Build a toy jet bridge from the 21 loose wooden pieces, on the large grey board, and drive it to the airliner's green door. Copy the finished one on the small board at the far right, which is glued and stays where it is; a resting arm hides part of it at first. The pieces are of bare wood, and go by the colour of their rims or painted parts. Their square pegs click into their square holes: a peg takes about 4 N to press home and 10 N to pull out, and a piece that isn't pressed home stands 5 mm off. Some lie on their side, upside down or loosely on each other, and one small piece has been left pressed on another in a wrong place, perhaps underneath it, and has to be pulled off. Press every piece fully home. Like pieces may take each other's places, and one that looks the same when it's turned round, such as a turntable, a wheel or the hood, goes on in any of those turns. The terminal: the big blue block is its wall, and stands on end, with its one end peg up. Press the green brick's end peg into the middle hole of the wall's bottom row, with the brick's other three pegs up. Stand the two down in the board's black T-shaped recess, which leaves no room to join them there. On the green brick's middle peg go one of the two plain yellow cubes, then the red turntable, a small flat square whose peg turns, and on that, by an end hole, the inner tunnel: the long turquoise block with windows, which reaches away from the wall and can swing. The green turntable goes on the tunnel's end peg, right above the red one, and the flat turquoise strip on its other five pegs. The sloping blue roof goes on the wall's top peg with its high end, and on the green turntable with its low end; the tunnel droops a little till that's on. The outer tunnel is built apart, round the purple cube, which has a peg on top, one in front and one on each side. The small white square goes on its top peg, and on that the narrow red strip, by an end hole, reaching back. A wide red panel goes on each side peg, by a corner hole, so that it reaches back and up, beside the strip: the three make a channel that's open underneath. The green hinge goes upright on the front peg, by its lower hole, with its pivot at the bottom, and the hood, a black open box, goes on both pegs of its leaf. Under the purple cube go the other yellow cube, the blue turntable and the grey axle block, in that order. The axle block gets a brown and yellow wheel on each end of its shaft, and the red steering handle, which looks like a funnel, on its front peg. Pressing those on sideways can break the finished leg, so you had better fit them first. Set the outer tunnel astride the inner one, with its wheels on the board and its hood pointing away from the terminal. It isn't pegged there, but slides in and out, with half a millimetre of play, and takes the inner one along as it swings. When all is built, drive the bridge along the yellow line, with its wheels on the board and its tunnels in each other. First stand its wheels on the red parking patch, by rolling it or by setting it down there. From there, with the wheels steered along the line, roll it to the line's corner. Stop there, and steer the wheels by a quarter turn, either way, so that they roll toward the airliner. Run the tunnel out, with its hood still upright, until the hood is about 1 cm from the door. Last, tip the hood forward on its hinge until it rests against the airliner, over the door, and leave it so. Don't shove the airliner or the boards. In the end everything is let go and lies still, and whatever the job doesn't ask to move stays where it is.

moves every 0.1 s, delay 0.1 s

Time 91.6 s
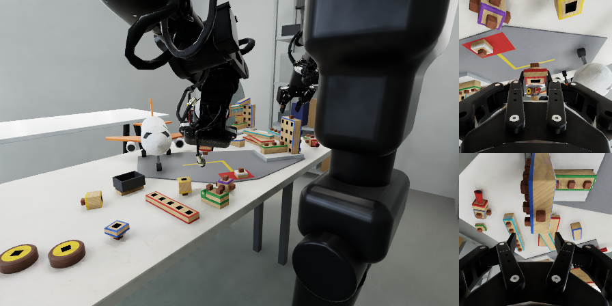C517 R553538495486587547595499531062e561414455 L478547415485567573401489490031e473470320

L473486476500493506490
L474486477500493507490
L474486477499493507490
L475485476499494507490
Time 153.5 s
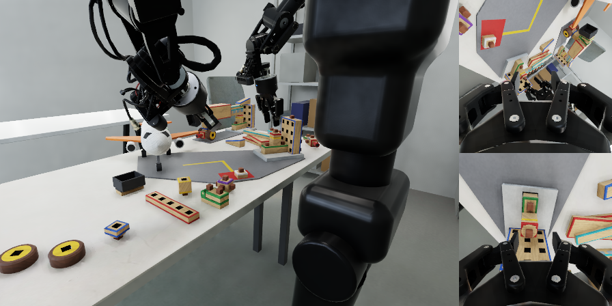C517 R536545486518596520546510412056e561427467 L484527418527549583438443554050e468444326

R483475515511484504500
R486476516511484503500
R489477518511484502500
R492478521512484502500
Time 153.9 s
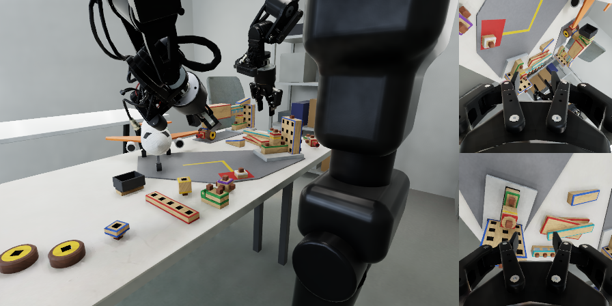C517 R531536493509592537564524427056e562420463 L484527418527549583438443554050e468444326

R494480522512485501500
R496481523512485500500
R498482526512485499500
R500484527512486498500
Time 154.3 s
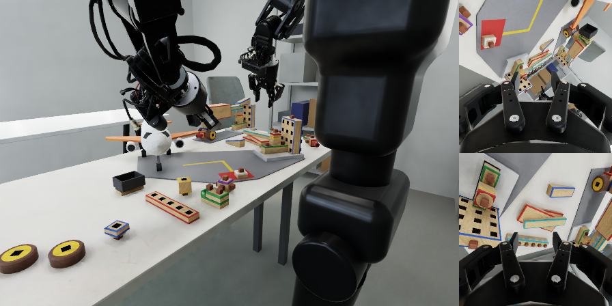C517 R530528504499584555579534450056e563416460 L484527418527549583438443554050e468444326

R502486528512486497500
R503488529512486496500
R505492530512486495500e504502508
R506495530511486495500e504504511
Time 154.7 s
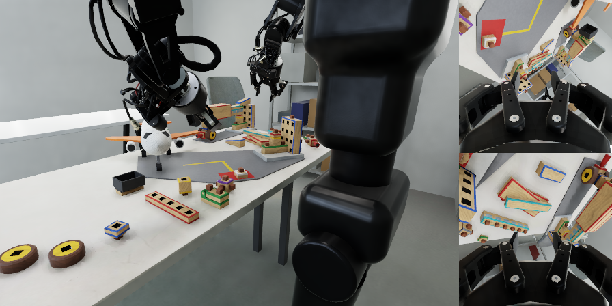C517 R532523515493574567589535471056e564415460 L484527418527549583438443554050e468444326

R511502530509487494500
R512504532509486493500
R514509531508486492500
R515513530507487492500
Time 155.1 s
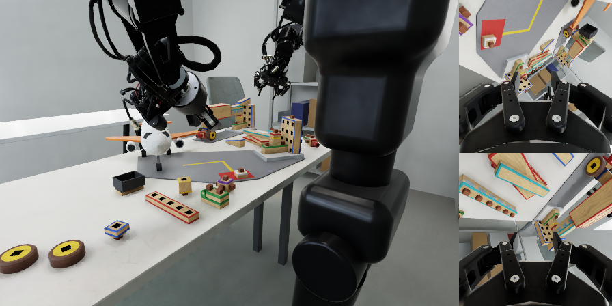C517 R536525528486566574596527494056e564419464 L484527418527549583438443554050e468444326

R510510519504492495500e502512513
R510513516502493495500e502513513
R511518520502490494500
R514517519502491494500
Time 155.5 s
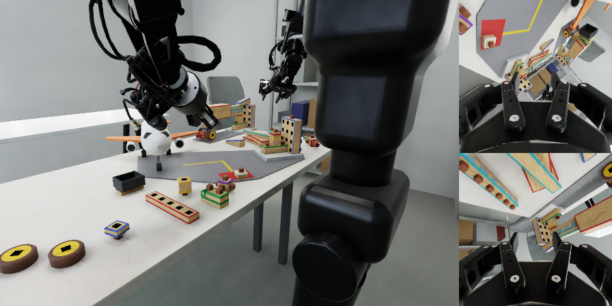C517 R542532535482564574598518509056e563425469 L484527418527549583438443554051e468444326

R514519516502491495500
R513523515501489494500e492525505
R517525515500490493500e490528502
R514526512500490494500
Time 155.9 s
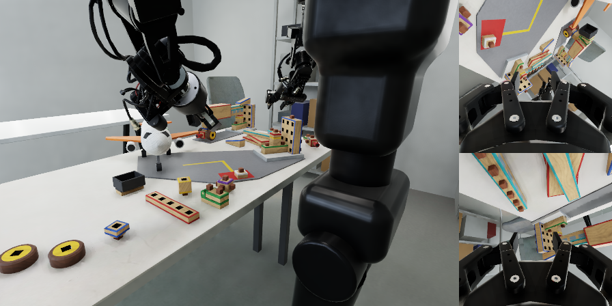C517 R549542542477566572597508524056e562436473 L484527418527549583438443554051e468444326

R514527509499490495500
R515526508499491495500
R511518507499494496500e494524499
R506515504499496498500e492521495
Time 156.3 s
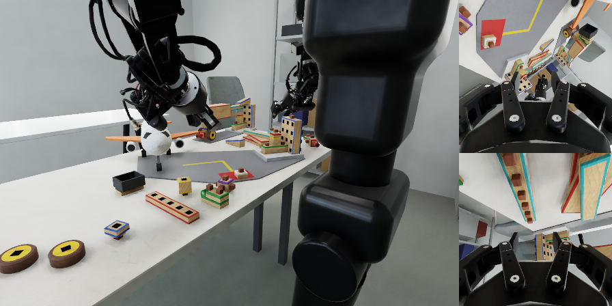C517 R555551544475568568595503532056e561444475 L484527418527549583438443554051e468444326

R501514501500495499500
R502514500499496499500
R501510501499497499500
R500507502
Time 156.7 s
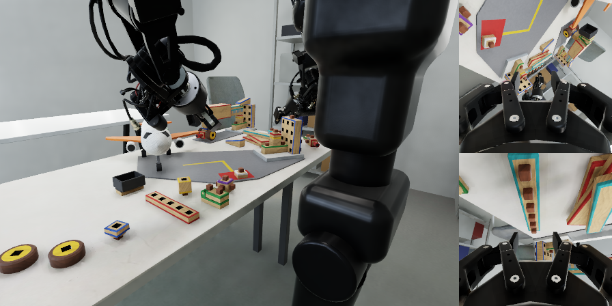C517 R557557544473570566593500537056e560451474 L484527418527549583438443554051e468444326

R500506502500498500500e498510498
R500506501500497500500e498510497
R499506500499497499500
R499506500
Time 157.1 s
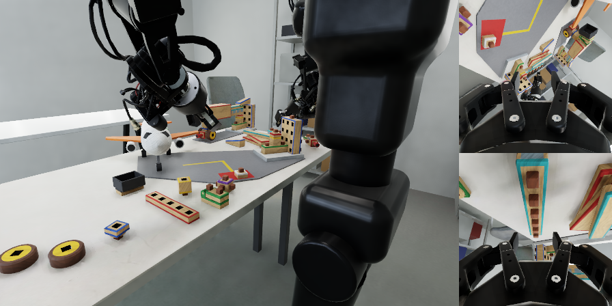C517 R558559544473570565592500539056e560454474 L484527418527549583438443554051e468444326

R498503501
R497501501
R496500501
R496499501
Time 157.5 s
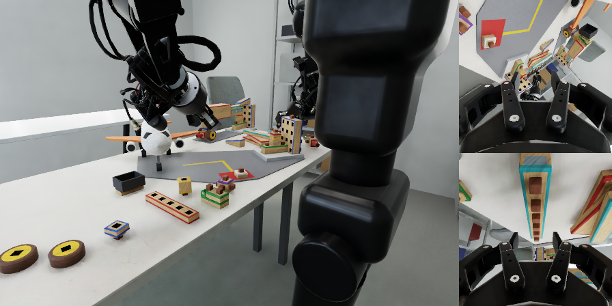C517 R558560545473571565592499539056e560455474 L484527418527549583438443554051e468444326

R497499500
R497499500
R497499500
R498499500
R498499500
hold
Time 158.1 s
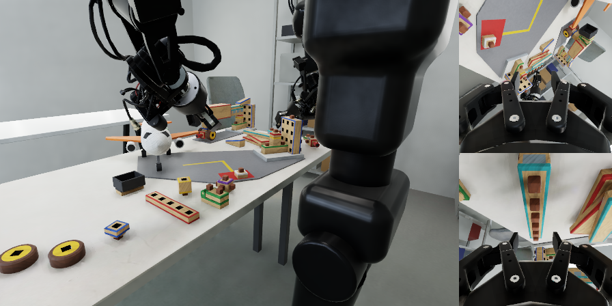C517 R558560545472571565592500540056e560456474 L484527418527549583438443554051e468444326

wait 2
R498508503
R497515506500499500500
R500516505
R501514504
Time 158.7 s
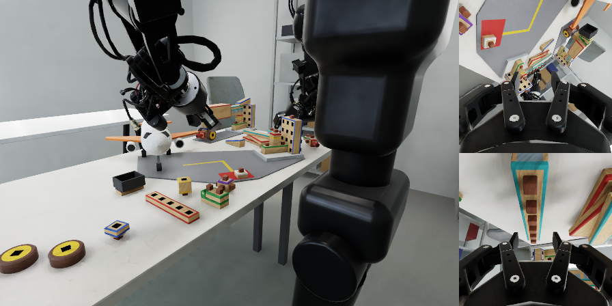C517 R556565547471570565591500541056e561459475 L484527418527549583438443554051e468444326

R501512503
R501510502
R501508502
R501506502e499509496
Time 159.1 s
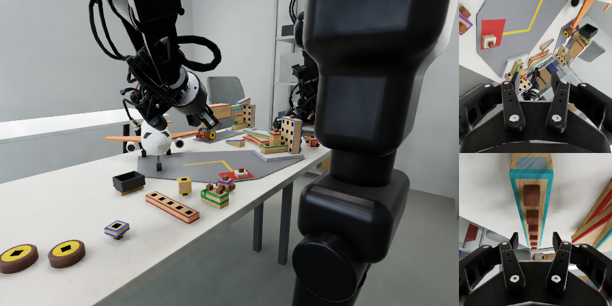C517 R556568548471570565591500541056e562463475 L484527418527549583438443554051e468444326

R501506502e498509496
R499507501
R499508502
R501505501500500500460
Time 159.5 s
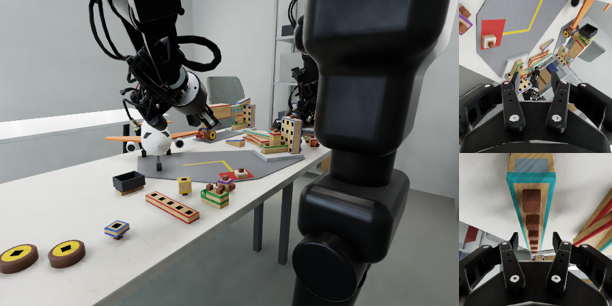C517 R555570549471570565591500541056e562465475 L484527418527549583438443554051e468444326

R501502500500500500460
R501501500500500500460
R502501500500500499469
R502501500500500499469
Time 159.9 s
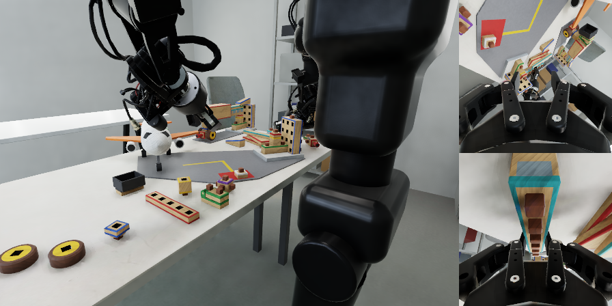C517 R555570549471570565591501541032e562466475 L484527418527549583438443554051e469444325

R502501500500500499469
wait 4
R500492500 L488501493499494503500
R500484500 L476501486497487507500
R498476501 L470500480496484508500
R497474502 L471498479496485508500
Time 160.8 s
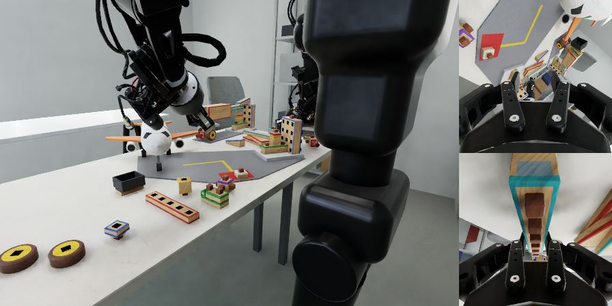C517 R556566548472571564591499541032e561463474 L475527413511553584435440547051e470442321

R497483502 L470498478496485509500
R497492503 L471497478496485509500
R498497501 L471497477496485509500
R499497501 L471497476495485509500
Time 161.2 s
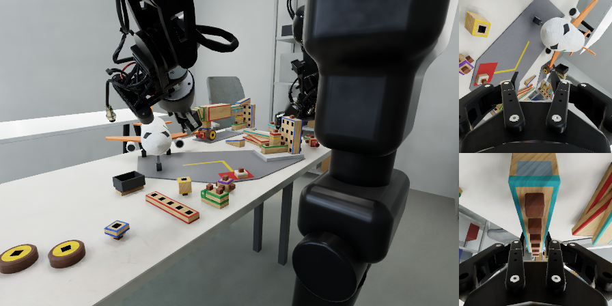C517 R556563548472571564591499541032e560459474 L462526403486558580435434537051e474440314

R498497502 L483498485497491505500
R498497502 L485496485497492506500
R499498502 L477496478495489509500
L484497484497492506500
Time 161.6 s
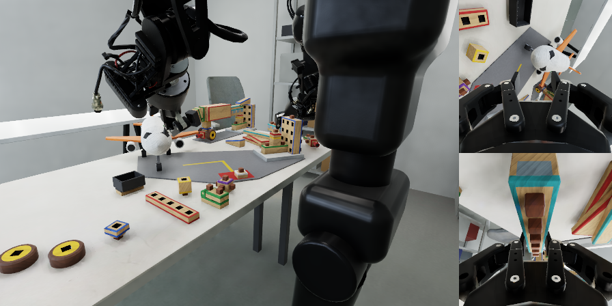C517 R556562548472571564591500541032e560459474 L453525395467560573437429531051e476438310

L484497484497492506500
L478496477495489508500
L485497482496492506500e506502490
L487497483496493506500e506503491
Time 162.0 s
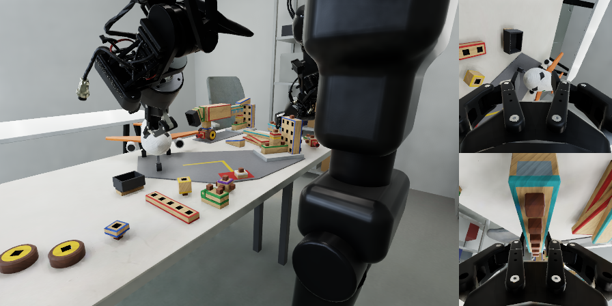C517 R556562548471571565591500541032e560458474 L445523387452560564442424528051e479438307

L483497478494491507500
R514495498500506497490 L493497493496501507500
R529490496499512493490 L507495513500512507500
R520493495498509494490 L507499510500509504500
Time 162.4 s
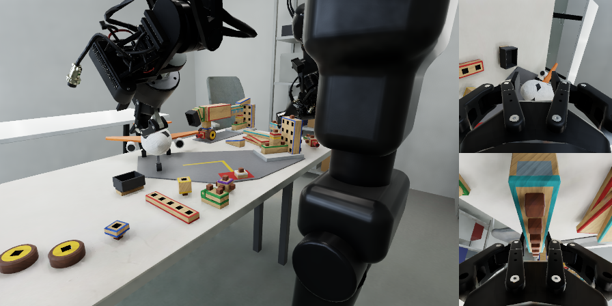C517 R563560548481572566594495533032e560456473 L443520386448557564450419532051e479438305

R516489492498508496490 L507500508499508503500
R523485487497510496490 L509500511499511505500
R525483485497511495490 L509499512500511505500
R522483482496510496490 L509500512500511504500
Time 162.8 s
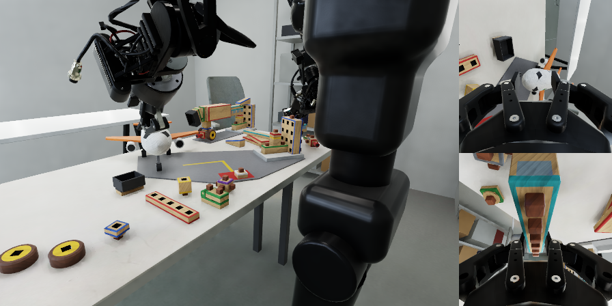C517 R573554543495576565598490518032e557447471 L447519391455554571462416539051e479439306

R521484478495510497490 L509500511499511505500e500504498
R523483476495511498490 L509499511499511505500e500504498
R514490485497507499490e504480500 L505501505499506502500
R511493481496506499490e506480501 L505501505499507503500
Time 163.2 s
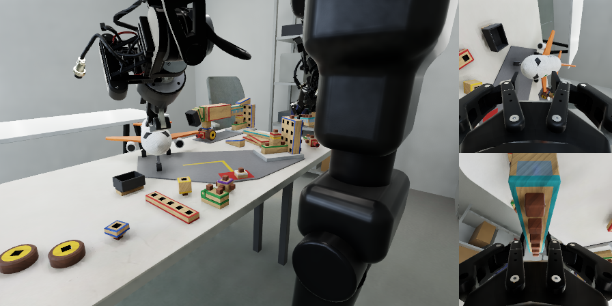C517 R580549536505579561599488508032e557439468 L450519395461553576471415544051e478440306

R514494472493508500490 L508499509499510505500
R517492466492510500490 L509500510499511505500
R511495479495506500490 L506500507499507503500
R507498477494505500490 L506501506499507504500
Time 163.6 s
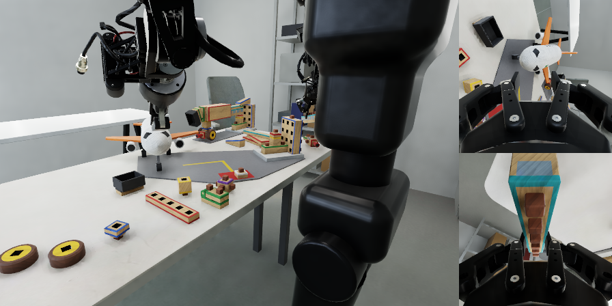C517 R586547525511584553599488498032e559430467 L454518399468551580483414548051e478440307

R508498469492507501490 L509500509499509505500
R509498462491509501490e511479500 L510500510499511505500
R505499476494505501490e510485502 L507500507499507503500
R501500475493504502490 L506500506499506504500
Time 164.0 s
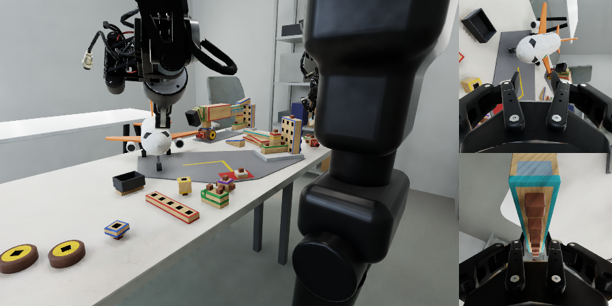C517 R589546513514589543599489490032e561425467 L457518403475550583495414550051e477440308

R501501467491506502490 L509500508499509505500
R501501461489507503490 L510500509499511506500
R499500475493504502490 L506501506499507504500
R497500476494503502490 L506501506499507504500e500504499
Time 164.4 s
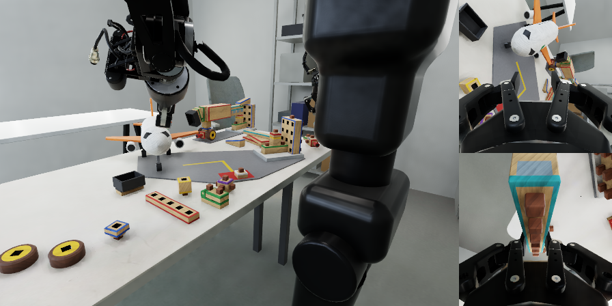C517 R589546502514594532598491484032e564421466 L460517406481549585506414551051e476440309

R494502467491504503490 L509501507499509505500e499504500
R494502460488505504490e512488503 L509501506499510506500
R496501475493503503490e510492504 L506502504499506504500
R493500476493503503490 L506501505499506504500
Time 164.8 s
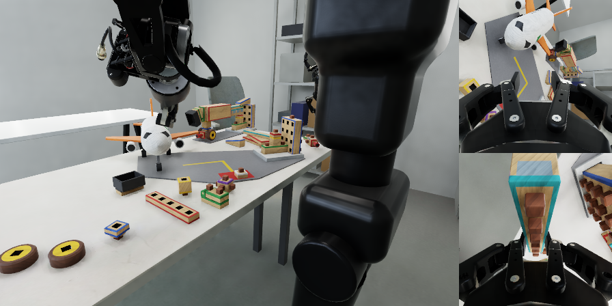C517 R586547489511597520598493480032e567417466 L464517409488549586519416551051e476441310

R489500468490504504490 L509501506498509506500
R486500462488504505490 L510501508498511507500
R492500477493502503490 L506501506499507504500
R489500478493502504490 L506501505499506504500
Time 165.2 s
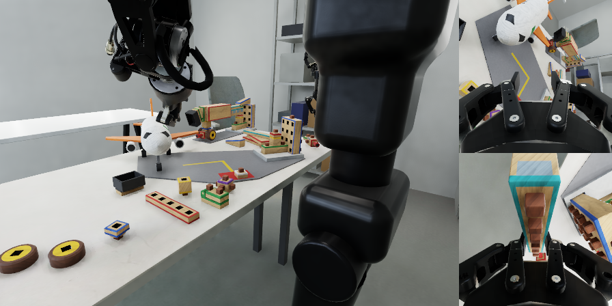C517 R582547478506600508597496476032e570415467 L468517411494550586531419549051e475441312

R484499471491503505490 L509501506499509506500
R480498466489503506490 L510501507499511507500
R478497468489502507490 L509502507498511507500
R476496469489503508490 L509502507498510507500
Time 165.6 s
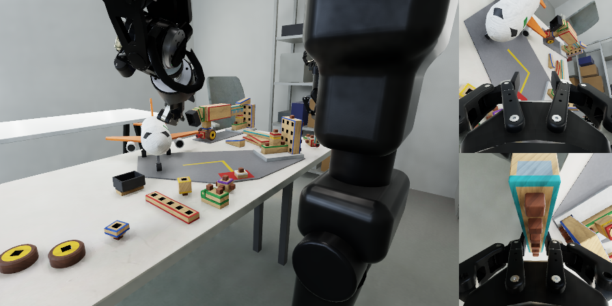C517 R573546465496600494596502472032e572413468 L472518414501552586546424545051e473441314

R476495471489503507490 L510501507499510508500
R474494473489502507490 L510502506499510508500
R471493476490502508490 L509502506498510508500
R470493478491503509490 L508502506498510508500
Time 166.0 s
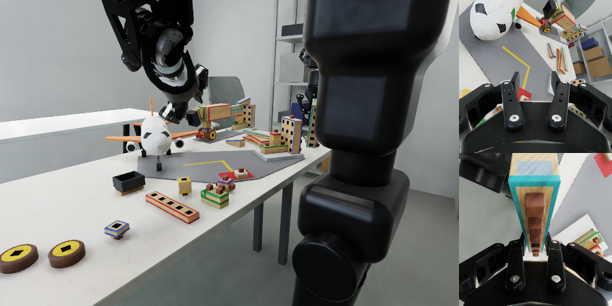C517 R561543455485597480594508468032e575413470 L477518416507554584561431539051e472441317

R469492481491503509490e510502510 L508501506499510508500
R467492483491503509490e510504511 L508502506499510508500
R466491484490503509490 L508502506499510508500
R465491487491503509490 L508502506499509508500
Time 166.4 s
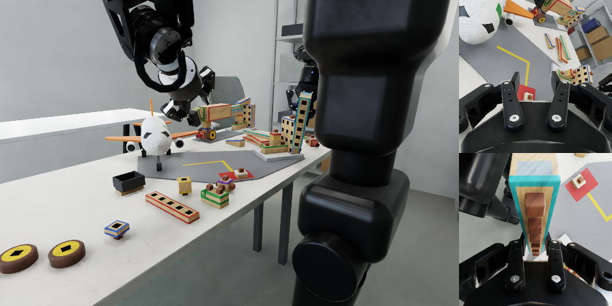C517 R549539449473592471592515463032e577414472 L480519418512555582572438531051e471440319

R464492492492504509490 L508502505499509508500
R464492492492504509490 L508502505499510508500
R478495494495502505490 L505501504499506505500
R478496496496502505490 L504502504499506505500
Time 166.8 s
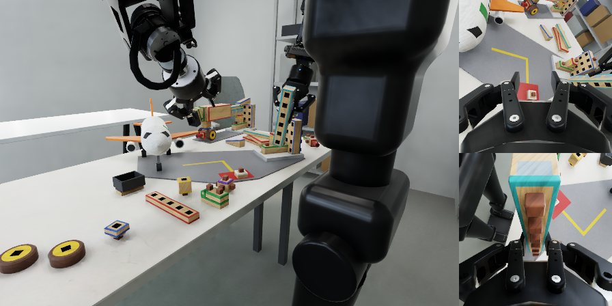C517 R534536447461585464587522456032e578417476 L483519420516558580582447523051e470439323

R470496498494502507490 L507502504499508507500
R463495498493503508490e502516513 L508502505499509509500
R477497498496502504490e505512511 L505501503500506505500
R476499498496502505490 L505501503500506505500
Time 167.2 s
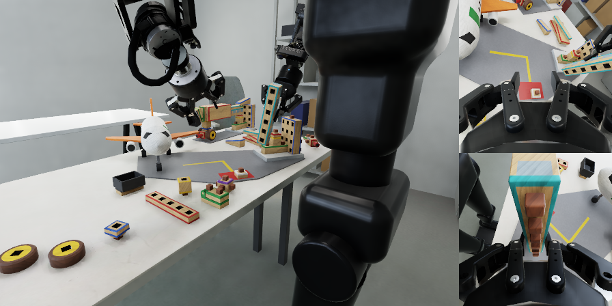C517 R522534447452579461583526451032e577422479 L486520422518560578588455514051e470439325

R469501498495502506490 L505503504499508508500
R463502498494503507490 L507502506499509509500
R478502496496501504490 L505501504500506505500e499502503
R480507492496500503490e497521508 L505501503500506505500e499502502
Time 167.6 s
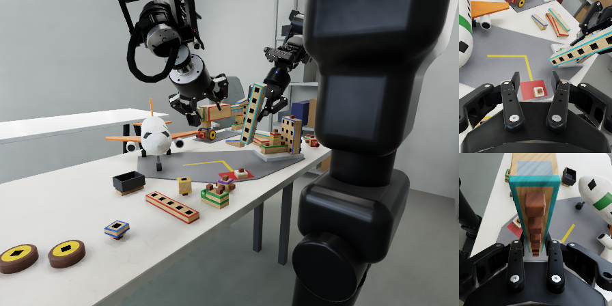C517 R512534448445573459580530447032e576428481 L488520423520562576593463506051e469438327

R472510489495500504490e493528508 L505502503500507507500
R466512488494501505490 L506502505500508509500
R480508490496500503490 L505501504500506505500
R484510485496498502490 L505501504500507506500
